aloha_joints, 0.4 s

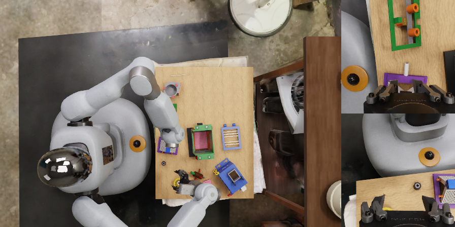R joints 53 53 -107 92 36 43 -76, 367 -182 165, -43 12 -90, 25 97 0, 70. L joints -57 -74 108 -108 103 -36 -28, 369 24 93, -4 -9 -100, 99 -17 -2, 28. Camera 343 132 1992, 2 1 -100, 99 -12 2
[-0.987, -1.289, 1.880, -1.887, 1.806, -0.631, -0.495, 0.27, 0.930, 0.927, -1.861, 1.602, 0.628, 0.742, -1.320, 0.69]

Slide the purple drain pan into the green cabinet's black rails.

[-1.001, -1.372, 1.928, -1.874, 1.807, -0.602, -0.472, 0.26, 0.930, 0.927, -1.861, 1.602, 0.628, 0.742, -1.320, 0.68]
